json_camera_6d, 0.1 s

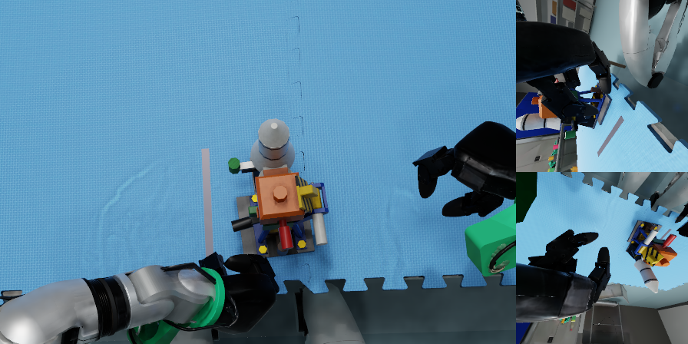R 220 32 879, -33 44 83, -78 -63 2, 22, tips -2 68 133, -3 97 131, -43 38 56. L -40 135 984, 0 -52 85, -64 -66 -41, 32, tips 10 -66 134, 8 -103 134, -37 -38 67. Camera 1040, 0 -29 -96
{"right": {"position": [0.220, 0.032, 0.879], "rotation": [-0.536, 0.639, -0.552, -0.776, -0.631, 0.023], "gripper": 0.022, "thumb": [-0.002, 0.068, 0.133], "index": [-0.003, 0.097, 0.131], "middle": [-0.043, 0.038, 0.056]}, "left": {"position": [-0.040, 0.135, 0.984], "rotation": [-0.772, 0.543, 0.332, -0.636, -0.657, -0.405], "gripper": 0.032, "thumb": [0.010, -0.066, 0.134], "index": [0.008, -0.103, 0.134], "middle": [-0.037, -0.038, 0.067]}}

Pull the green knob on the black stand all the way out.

{"right": {"position": [0.220, 0.032, 0.879], "rotation": [-0.535, 0.639, -0.552, -0.776, -0.630, 0.023], "gripper": 0.030, "thumb": [-0.002, 0.068, 0.133], "index": [-0.002, 0.096, 0.131], "middle": [-0.043, 0.038, 0.056]}, "left": {"position": [-0.063, 0.127, 0.972], "rotation": [-0.638, 0.676, 0.367, -0.769, -0.542, -0.338], "gripper": 0.041, "thumb": [0.010, -0.066, 0.134], "index": [0.008, -0.104, 0.135], "middle": [-0.037, -0.038, 0.067]}}
